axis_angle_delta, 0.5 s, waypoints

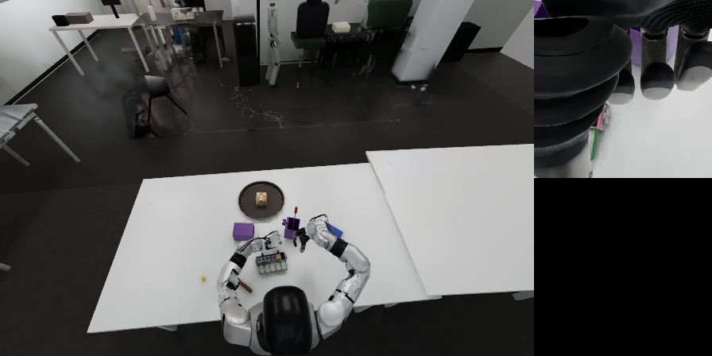R 279 -102 162, -66 16 -74, -74 -29 60, 45, tips -9 -72 133, -10 -131 132, 4 -79 86, 19 -84 84, 33 -87 74. L 372 6 34, 49 6 -87, 12 -99 0, 37, tips -13 72 136, -15 122 135, -1 79 85, 14 83 83, 28 83 77. Camera -73 42 1062, 64 -2 -77, -6 -100 -2

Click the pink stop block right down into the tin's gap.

right position: 0.0 0.0 0.0; rotation: -0.94 0.33 0.10 0.1; gripper: 4.5; thumb: 0.0 0.0 0.0; index: 0.0 0.0 0.0; middle: 0.0 0.0 0.0; ring: 0.0 0.0 0.0
left position: 1.2 0.0 -2.0; rotation: 0.39 -0.77 -0.51 0.7; gripper: 4.2; thumb: 0.0 0.0 0.0; index: 0.0 0.0 0.0
